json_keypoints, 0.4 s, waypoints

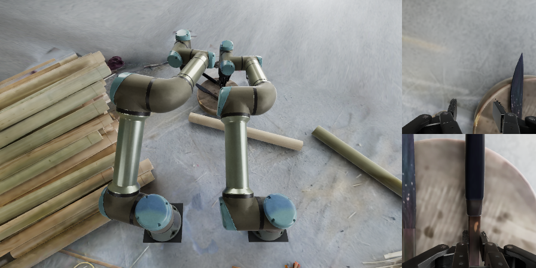R 862 -93 86, 0 0 -100, 73 -69 0, 17. L 793 134 197, 0 0 -100, 73 -69 0, 52. Camera -162 35 1107, 54 2 -84, 0 -100 -2
{"right": {"points": [862.4, -93.2, 205.6, 848.5, -80.6, 85.6, 875.2, -106.0, 85.5]}, "left": {"points": [792.9, 134.7, 317.3, 818.9, 109.4, 197.3, 766.5, 159.0, 197.2]}}

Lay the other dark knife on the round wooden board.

{"right": {"points": [861.4, -92.2, 205.0, 834.8, -67.4, 85.1, 887.1, -117.1, 84.9]}, "left": {"points": [792.9, 134.6, 317.4, 818.9, 109.4, 197.5, 766.4, 159.0, 197.4]}}
